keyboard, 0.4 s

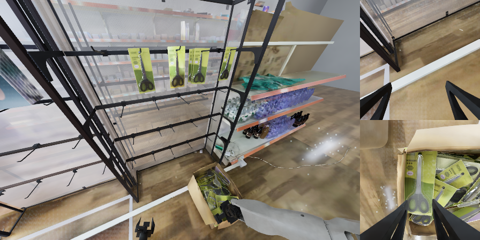R 312 953 202, 0 99 13, -38 -13 92, 41. L -278 1110 196, -13 37 92, 96 28 2, 89. Base. Head -9 35. Camera 1257, -1 58 81, 100 1 0

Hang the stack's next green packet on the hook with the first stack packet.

R> d1 f11 w3 x7
